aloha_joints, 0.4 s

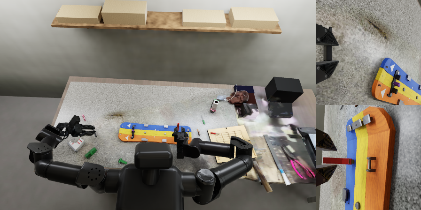R joints 113 -121 -78 -130 85 3 72, 441 -166 78, 75 -3 -67, 0 100 -4, 26. L joints -89 81 -128 -69 60 -21 -53, 412 462 57, 33 -62 -72, -87 -48 1, 29. Camera -151 -37 1344, 53 2 -85, 5 -100 0
[-1.553, 1.419, -2.236, -1.203, 1.040, -0.373, -0.928, 0.29, 1.972, -2.111, -1.359, -2.265, 1.492, 0.046, 1.259, 0.26]

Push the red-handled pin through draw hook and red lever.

[-1.553, 1.419, -2.236, -1.203, 1.040, -0.373, -0.928, 0.00, 1.745, -2.124, -1.444, -2.171, 1.036, -0.316, 1.245, 0.27]
